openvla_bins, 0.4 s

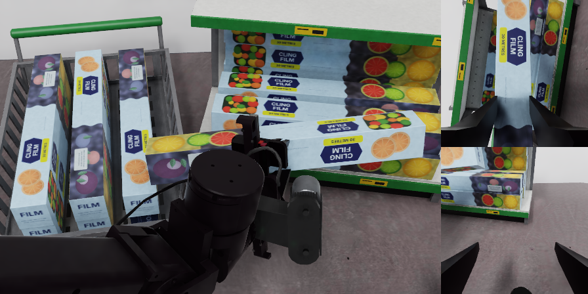R 307 141 579, -4 -49 87, 100 -2 4, 92. L 72 12 599, 48 -45 75, 10 88 46, 36. Camera 617, 0 -71 -70

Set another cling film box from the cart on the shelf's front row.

128 128 128 128 128 128 255 154 136 153 154 137 153 0
